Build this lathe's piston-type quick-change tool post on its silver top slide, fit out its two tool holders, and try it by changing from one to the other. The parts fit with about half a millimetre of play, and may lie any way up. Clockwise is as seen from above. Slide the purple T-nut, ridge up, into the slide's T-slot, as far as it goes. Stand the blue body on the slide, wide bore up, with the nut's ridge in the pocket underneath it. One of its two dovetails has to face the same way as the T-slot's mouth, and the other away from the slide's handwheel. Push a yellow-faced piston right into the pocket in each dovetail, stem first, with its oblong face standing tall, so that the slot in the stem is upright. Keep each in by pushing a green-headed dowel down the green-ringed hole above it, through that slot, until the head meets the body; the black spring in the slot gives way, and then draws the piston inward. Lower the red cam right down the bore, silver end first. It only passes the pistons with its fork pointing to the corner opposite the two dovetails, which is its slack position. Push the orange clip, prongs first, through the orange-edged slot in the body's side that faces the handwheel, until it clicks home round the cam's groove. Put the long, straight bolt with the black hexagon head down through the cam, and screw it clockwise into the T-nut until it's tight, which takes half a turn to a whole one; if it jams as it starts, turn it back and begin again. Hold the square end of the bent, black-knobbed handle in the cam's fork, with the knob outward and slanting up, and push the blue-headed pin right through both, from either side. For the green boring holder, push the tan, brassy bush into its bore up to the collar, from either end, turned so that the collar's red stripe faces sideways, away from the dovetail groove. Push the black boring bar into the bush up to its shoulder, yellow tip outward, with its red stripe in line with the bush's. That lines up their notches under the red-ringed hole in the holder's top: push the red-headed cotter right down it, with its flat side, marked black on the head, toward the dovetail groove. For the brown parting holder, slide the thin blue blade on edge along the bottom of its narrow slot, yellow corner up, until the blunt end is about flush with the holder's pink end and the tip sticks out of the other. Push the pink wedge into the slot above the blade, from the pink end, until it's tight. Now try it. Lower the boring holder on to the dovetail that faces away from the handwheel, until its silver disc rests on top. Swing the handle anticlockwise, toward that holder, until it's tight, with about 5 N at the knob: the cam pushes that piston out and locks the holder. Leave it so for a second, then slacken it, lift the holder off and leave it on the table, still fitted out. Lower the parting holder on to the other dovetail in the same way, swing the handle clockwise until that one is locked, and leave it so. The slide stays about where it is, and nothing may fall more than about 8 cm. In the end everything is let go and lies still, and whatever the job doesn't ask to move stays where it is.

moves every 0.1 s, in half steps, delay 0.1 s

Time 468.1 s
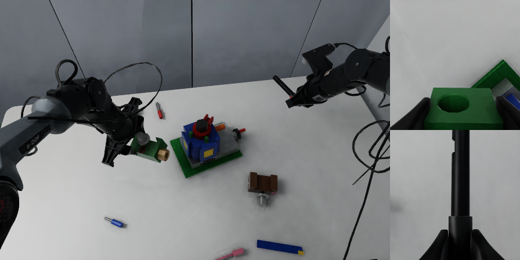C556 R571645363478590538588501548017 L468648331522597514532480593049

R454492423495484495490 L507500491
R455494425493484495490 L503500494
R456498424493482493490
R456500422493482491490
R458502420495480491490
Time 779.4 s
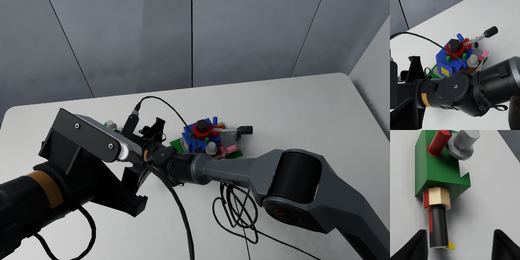C556 R463665344453562562542454578048 L479595294543560568585498448070

R477506489504488497500
R479506489504490499500
R479508489504490499500
R483502494504492499500
R486498496
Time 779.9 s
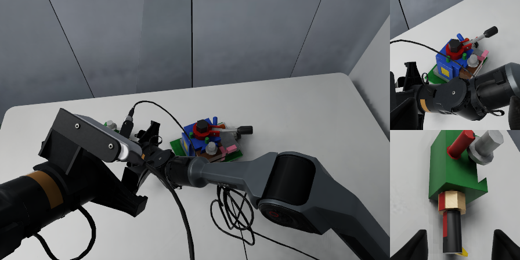C556 R460667342451562561536451579048 L479595294543560568585498448070

R490496497
R492496497
R492496497
R492496497
R492496497
R494496499
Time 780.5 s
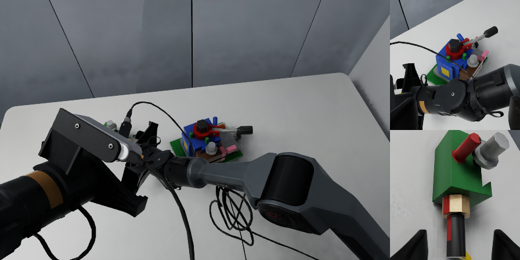C556 R459667341450562560534450580048 L479595294543560568585498448070

hold
hold
hold
hold
R490516515498500500488
R482530526498500500488
